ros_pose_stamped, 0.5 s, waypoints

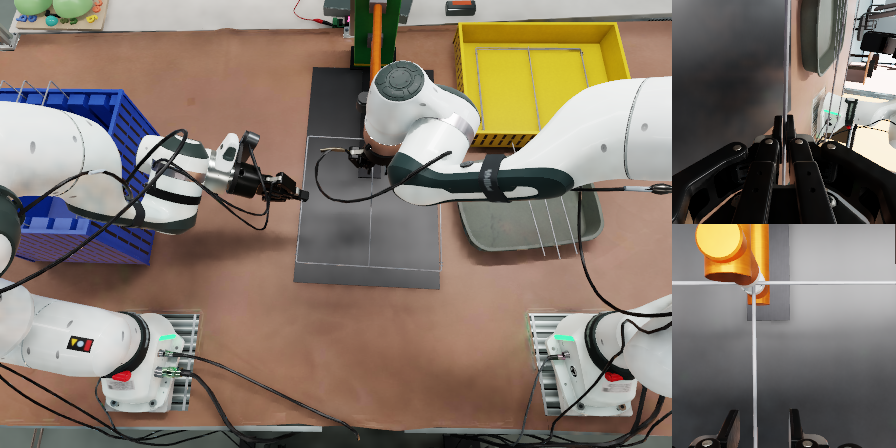R 374 -37 213, 11 2 -99, -8 -100 -2, 36. L 328 138 171, -8 -87 -48, -4 -48 88, 6. Camera -48 32 1041, 33 3 -94, 0 -100 -3
right_pose: {position: {x: 0.3739, y: -0.0368, z: 0.2131}, orientation: {x: -0.998, y: 0.040, z: -0.056, w: 0.010}}
right_gripper: {position: 0.0356}
left_pose: {position: {x: 0.3277, y: 0.1383, z: 0.1713}, orientation: {x: 0.859, y: -0.039, z: -0.024, w: 0.510}}
left_gripper: {position: 0.0061}

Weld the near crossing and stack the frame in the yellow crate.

right_pose: {position: {x: 0.3071, y: -0.1811, z: 0.1975}, orientation: {x: -1.000, y: 0.030, z: -0.001, w: 0.001}}
right_gripper: {position: 0.0351}
left_pose: {position: {x: 0.3278, y: 0.1383, z: 0.1714}, orientation: {x: 0.859, y: -0.040, z: -0.023, w: 0.510}}
left_gripper: {position: 0.0000}
